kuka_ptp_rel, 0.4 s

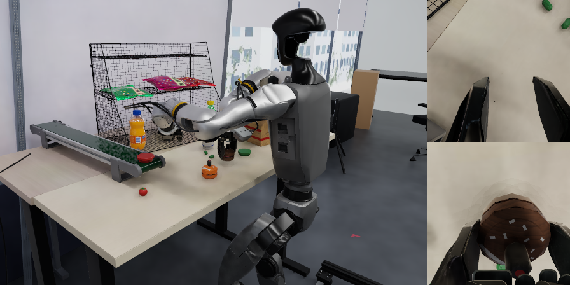R joints -98 -23 99 2 4 -2 66, 230 25 39, 2 0 -100, 14 99 0, 52. L joints -46 66 -30 11 -35 34 -60, 344 170 104, 35 -61 -71, -87 -49 -1, 35. Camera -401 902 443, 59 -75 -32, -78 -62 1

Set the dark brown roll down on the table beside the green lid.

R: PTP_REL {A1 -6.69, A2 -11.07, A3 -5.51, A4 4.47, A5 5.42, A6 -21.25, A7 9.53}
R: GRIP(10.2)
L: GRIP(35.8)
